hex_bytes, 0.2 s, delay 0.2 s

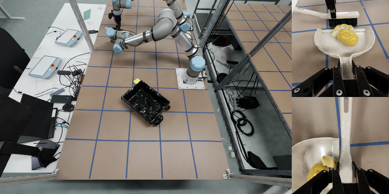R -282 933 1402, -1 99 -17, 8 17 98, 35. L -261 927 1178, 5 82 57, 100 0 -9, 30. Camera 999, 3 87 48, 100 -3 0

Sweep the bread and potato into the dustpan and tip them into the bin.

7FD7E1801800800800FED800800800800800800FFF
